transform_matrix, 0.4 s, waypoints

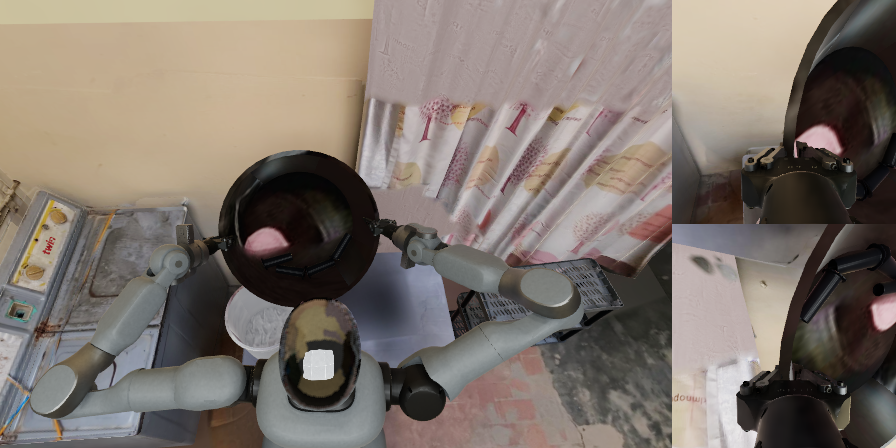R 572 -127 495, 68 53 -50, -44 85 30, 12. L 490 318 488, 70 -32 -64, -16 -94 29, 12. Camera -176 -17 1560, 56 0 -83, 2 -100 2
right matrix: -0.585 -0.439 0.682 0.572 -0.019 0.848 0.530 -0.127 -0.810 0.298 -0.505 0.495; gripper: 0.012
left matrix: 0.698 -0.162 0.698 0.490 0.099 -0.943 -0.318 0.318 0.709 0.291 -0.642 0.488; gripper: 0.012

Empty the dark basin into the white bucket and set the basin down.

right matrix: -0.449 -0.520 0.727 0.589 -0.018 0.818 0.575 0.005 -0.893 0.245 -0.377 0.533; gripper: 0.000
left matrix: 0.571 -0.154 0.806 0.491 0.116 -0.957 -0.265 0.447 0.813 0.245 -0.529 0.523; gripper: 0.000
